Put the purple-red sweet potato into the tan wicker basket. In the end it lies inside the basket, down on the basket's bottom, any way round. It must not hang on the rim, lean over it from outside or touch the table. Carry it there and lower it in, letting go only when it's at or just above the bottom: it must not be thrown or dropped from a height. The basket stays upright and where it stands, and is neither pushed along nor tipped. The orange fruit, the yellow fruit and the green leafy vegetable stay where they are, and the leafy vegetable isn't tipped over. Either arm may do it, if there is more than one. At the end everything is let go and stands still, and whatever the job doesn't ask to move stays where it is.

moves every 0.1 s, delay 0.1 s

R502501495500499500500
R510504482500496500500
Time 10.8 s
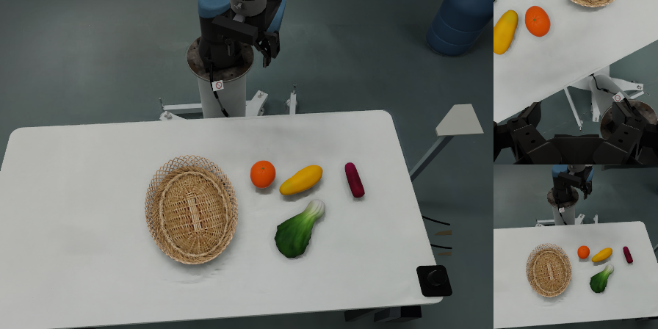C562 R503674414502600502409500542085

R523509463500491500500
R539517445500487500500
R556528434499483501500
R574541430499481501500
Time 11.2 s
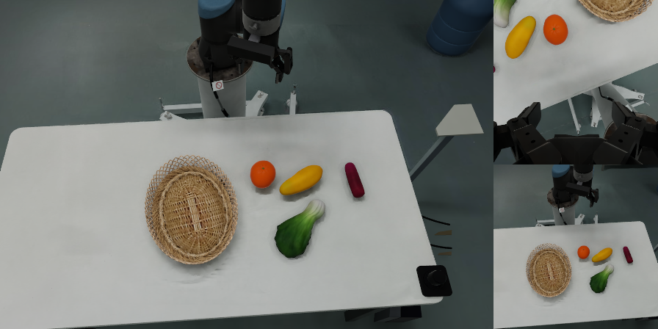C562 R514679396501600502404501530085

R591554433499479501500
R604566442500479500500
R610574457500479500500
R607577473500481500500
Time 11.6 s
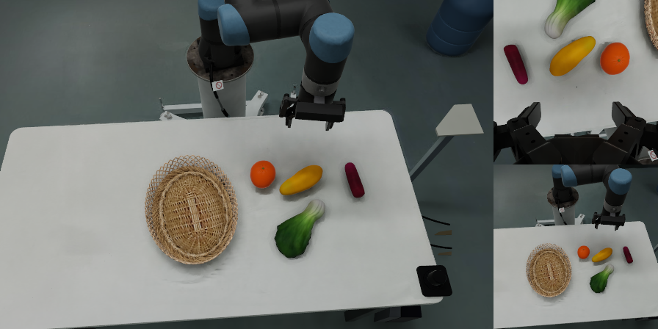C562 R553704372500600501400500501085

R596573488500484500500
R576561497500488500500
R549541502500492500500
R521519502500496501500
